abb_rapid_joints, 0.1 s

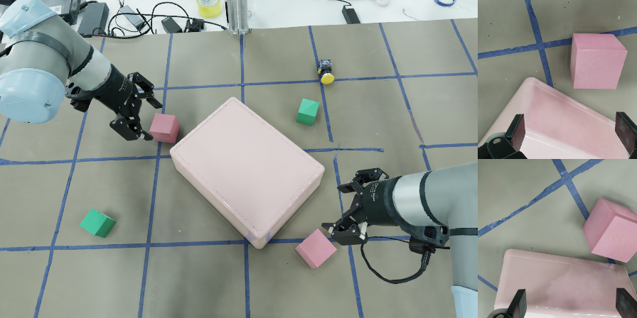R joints 80 -107 142 -133 -65 113, 359 -184 127, 17 40 -90, -86 50 6, 88. L joints -84 -110 -99 -67 69 -74, 584 209 125, -6 -36 -93, 99 -15 0, 87. Camera 223 -15 692, 41 3 -91, -2 -100 -5
T_ROB_R: MoveAbsJ [80.3,-107.3,142.4,-132.6,-65.1,112.5], vmax, fine, tool0;
T_ROB_R: g_MoveTo 87.6;
T_ROB_L: MoveAbsJ [-83.7,-110.1,-98.8,-66.6,69.4,-74.3], vmax, fine, tool0;
T_ROB_L: g_MoveTo 87.4;

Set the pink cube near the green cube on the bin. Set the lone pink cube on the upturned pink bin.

T_ROB_R: MoveAbsJ [103.9,-100.8,137.7,-130.3,-89.4,150.1], vmax, fine, tool0;
T_ROB_L: MoveAbsJ [-92.7,-116.1,-93.8,-59.6,88.9,-81.9], vmax, fine, tool0;
T_ROB_L: g_MoveTo 87.6;
